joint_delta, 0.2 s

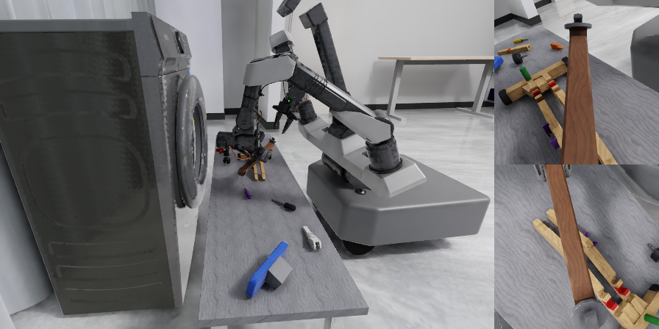R joints 75 117 -68 34 -44 26, 177 -47 484, 35 -11 -93, 66 -68 32, 33. L joints -23 126 -71 13 -44 110, 294 70 404, -28 -73 -62, -81 53 -26, 19. Camera 451 1023 770, -12 -92 -37, -99 13 -1

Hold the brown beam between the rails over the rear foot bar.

R522514486507490491501 L410482519482525518481
